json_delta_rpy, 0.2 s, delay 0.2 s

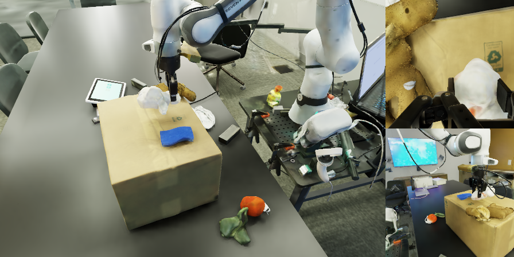R 626 -3 342, -1 1 -100, 2 100 1, 49. Camera 735 798 845, -17 -75 -64, -97 23 0

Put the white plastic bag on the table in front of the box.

{"arm": {"position": {"x": -28.9, "y": 0.6, "z": 4.4}, "rotation": {"roll": 0.0, "pitch": 0.0, "yaw": 0.8}, "grip": 0.11}}
